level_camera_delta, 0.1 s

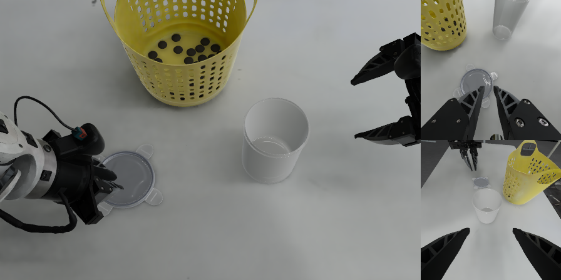R 216 633 344, -65 76 7, 3 -7 100, 82. L -148 717 264, 46 87 19, 51 -9 -85, 18. Camera 809, 0 91 42, 100 0 0

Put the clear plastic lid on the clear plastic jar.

R491495509498490496500 L508520500499503508499
